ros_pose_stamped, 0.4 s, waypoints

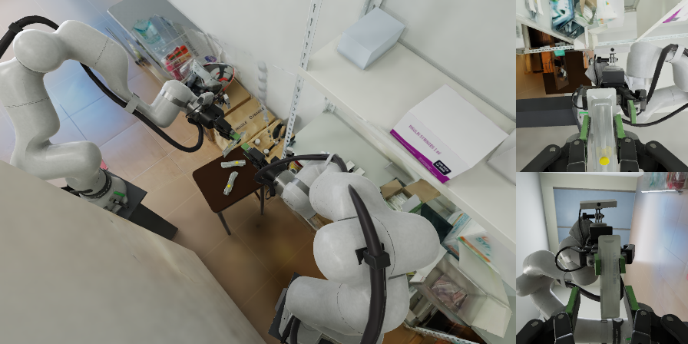R 366 -10 1010, 29 96 0, 7 -2 -100, 54. L 397 47 999, -17 -98 -8, -8 -7 99, 30. Camera -24 -264 1938, 33 17 -93, 46 -89 0
right_pose: {position: {x: 0.3661, y: -0.0096, z: 1.0102}, orientation: {x: -0.704, y: 0.081, z: -0.129, w: 0.694}}
right_gripper: {position: 0.0540}
left_pose: {position: {x: 0.3970, y: 0.0469, z: 0.9985}, orientation: {x: 0.729, y: -0.087, z: -0.034, w: 0.678}}
left_gripper: {position: 0.0298}

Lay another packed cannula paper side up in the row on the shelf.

right_pose: {position: {x: 0.3569, y: -0.0107, z: 1.0155}, orientation: {x: -0.699, y: 0.071, z: -0.134, w: 0.699}}
right_gripper: {position: 0.0535}
left_pose: {position: {x: 0.4022, y: 0.0467, z: 1.0185}, orientation: {x: 0.703, y: -0.081, z: -0.016, w: 0.706}}
left_gripper: {position: 0.0004}
